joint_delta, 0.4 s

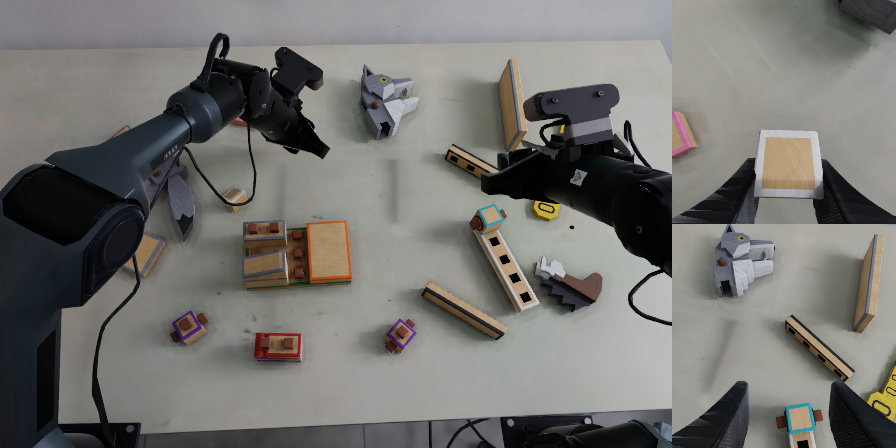R joints 11 69 -47 -1 30 1, 324 -244 232, 69 12 -72, 17 -99 0, 42. L joints -26 132 -101 -10 41 19, 478 38 73, 35 -28 -90, -64 -77 -1, 31. Camera 4 0 717, 44 -3 -90, -2 -100 2

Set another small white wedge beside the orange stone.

R500500500500500500502 L440481544436486615469
